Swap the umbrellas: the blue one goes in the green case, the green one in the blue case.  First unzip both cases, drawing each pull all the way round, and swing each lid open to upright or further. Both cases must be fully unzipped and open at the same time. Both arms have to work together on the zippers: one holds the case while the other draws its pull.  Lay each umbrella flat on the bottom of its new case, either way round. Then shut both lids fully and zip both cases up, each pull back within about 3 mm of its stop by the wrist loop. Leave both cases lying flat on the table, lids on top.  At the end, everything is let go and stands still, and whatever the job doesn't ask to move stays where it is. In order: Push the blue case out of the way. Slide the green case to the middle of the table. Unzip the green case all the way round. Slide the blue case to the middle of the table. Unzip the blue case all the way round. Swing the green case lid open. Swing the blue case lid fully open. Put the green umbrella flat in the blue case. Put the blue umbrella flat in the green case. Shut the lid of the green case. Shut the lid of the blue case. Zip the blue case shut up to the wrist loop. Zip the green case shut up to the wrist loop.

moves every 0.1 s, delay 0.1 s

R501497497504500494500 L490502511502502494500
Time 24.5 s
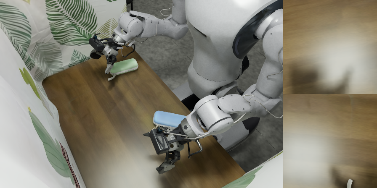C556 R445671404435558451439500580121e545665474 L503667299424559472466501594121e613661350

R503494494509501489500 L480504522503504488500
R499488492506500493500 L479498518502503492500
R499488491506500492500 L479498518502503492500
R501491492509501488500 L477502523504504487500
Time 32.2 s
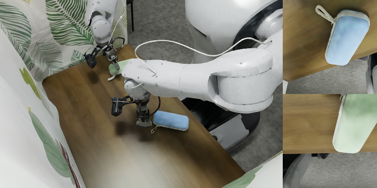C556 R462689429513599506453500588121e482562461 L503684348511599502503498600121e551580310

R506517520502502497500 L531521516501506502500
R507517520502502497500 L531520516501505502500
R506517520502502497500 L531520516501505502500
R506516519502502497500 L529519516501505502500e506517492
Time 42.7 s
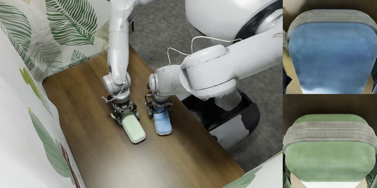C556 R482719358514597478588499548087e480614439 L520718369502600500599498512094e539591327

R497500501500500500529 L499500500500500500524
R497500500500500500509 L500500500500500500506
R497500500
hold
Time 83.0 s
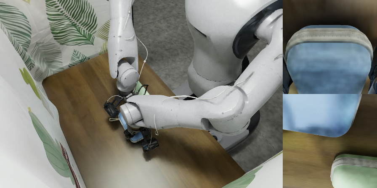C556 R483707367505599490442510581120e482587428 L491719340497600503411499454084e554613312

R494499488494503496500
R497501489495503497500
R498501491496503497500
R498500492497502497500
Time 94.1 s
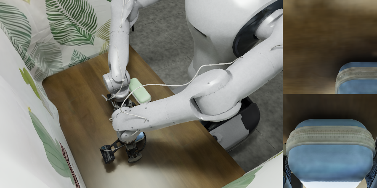C556 R481719360512597477589499546083e481621444 L483718323498600500455499589120e545605319

L499504523e498510508
L501504520502501498500e499509506
L502505519502501498500
L504505514502501497500
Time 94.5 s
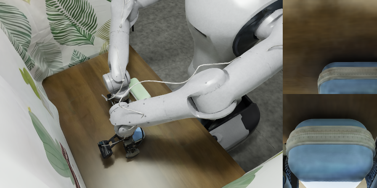C556 R481719360512597477589499546083e481621444 L480718328497600499455499589120e544607322

L505505513502501497500
L505505514
L504505515
L504505515
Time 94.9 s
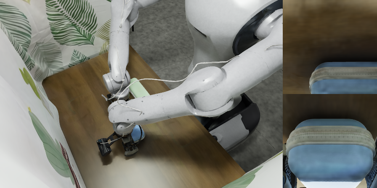C556 R481719360512597477589499546083e481621444 L479718330498600500455499589120e543608324

L504505514
L506505512
L507505510
L507505509
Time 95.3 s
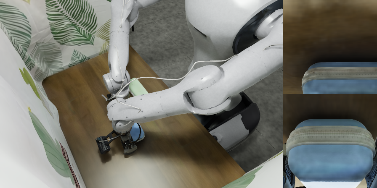C556 R481719360512597477589499546083e481621444 L478718332498600500456499590120e543609326

L507505509
L508505508
L508505508
L507504508
L507504508
L507504508
L507504508
L507504508
L507504508
L507504508
L503502503
L499500499501499498500
hold
L501489498
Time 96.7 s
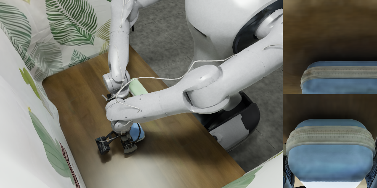C556 R481719360512597477589499546083e481621444 L478718332500600501455499589120e542608326

L504477496
L502482497
L498492497
L499498498
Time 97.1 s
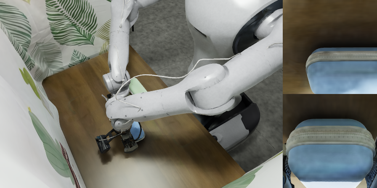C556 R481719360513597477589499546083e481621444 L480713332500600501455499589120e543604323

L498498497
L498498497
L498499497
L498499497
L499499498
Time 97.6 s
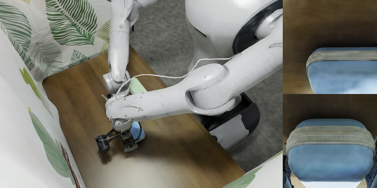C556 R481719360513597477589499546083e481621444 L479712331500600501455499589120e543604323

hold
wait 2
L506508493
L511515486
L510514489
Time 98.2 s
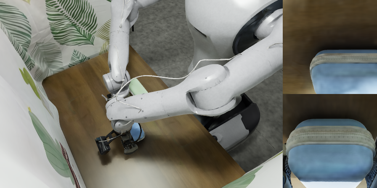C556 R481719360513597477589499546083e481621444 L480714329499600500454499589120e543604322

L508513497
L507515501
L506511505
L502505509
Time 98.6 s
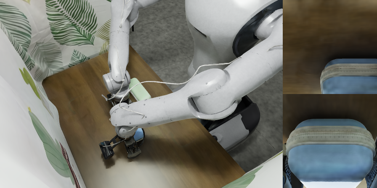C556 R481719360513597477589499546083e481621444 L483719328500600500454499589120e544607322

L499502512
L498502513
L499502512
L500502511
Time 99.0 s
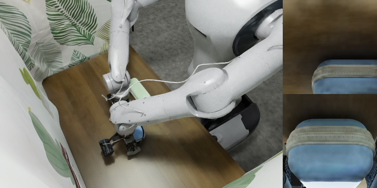C556 R481719360513597477589499546083e481621444 L482719330499600500454500589120e544608323

L499502511
L499502512
L499502512
L500502510
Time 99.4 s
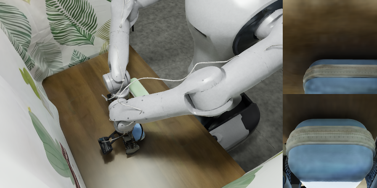C556 R481719360512597477589499546083e481621444 L481719332499600499454500589120e543608325

L501502507
L501502507
L501502507
L501502507
L501502507
L501502507
L501502507
L501501506
L501501506
L501501506
L501501506
L501501506
L501501506
L501501506
L501501506
L501501506
L501501506
L499494501
L497486496
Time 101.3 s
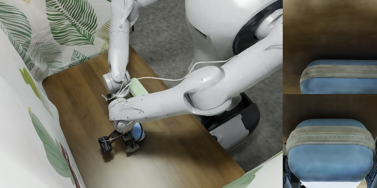C556 R481719360512597477589499546083e481621444 L481719333500600499454500589119e543608325

L497472496
L497464497
L497469494
R505498498500500500490 L510480487499505501500
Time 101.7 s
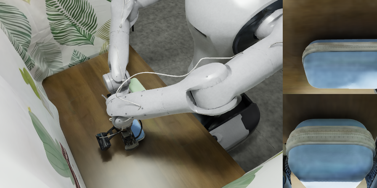C556 R481719360512597477589499546083e481621444 L480709334500600502455499589120e544601321

R510495498500499500490 L525487481500511501500
R511495497 L521491481499508501500e517487475
R517495494499497499490 L521493482498508500500e517490477
R523495492499496499490 L527494483499511500500
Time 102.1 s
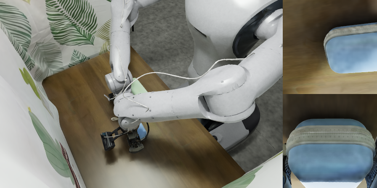C556 R484719361513597479588499547083e481621445 L488705329500600502467498594120e549594312

R521495491498497500490 L521495484500508500500
R520496491498497500490 L520496483499507500500
R520496492498497499490 L522496483499509501500
R521496491498497499490 L522496482499508501500
